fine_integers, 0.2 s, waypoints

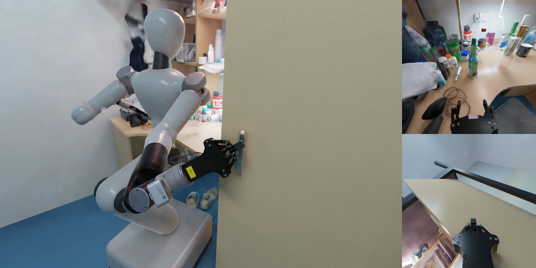R -433 -589 585, 32 -76 57, -12 -63 -77, 0. L 261 412 313, 73 -36 -58, -44 -90 -1, 69. Camera -796 -711 769, 79 47 -39, 51 -86 0
-43271,-58902,58519,-5440,13416,-27490,0,26130,41177,31267,25566,-5985,13186,6940

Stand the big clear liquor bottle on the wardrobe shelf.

-43271,-58899,58521,-5438,13414,-27488,0,26130,41177,31267,25566,-5985,13186,6940
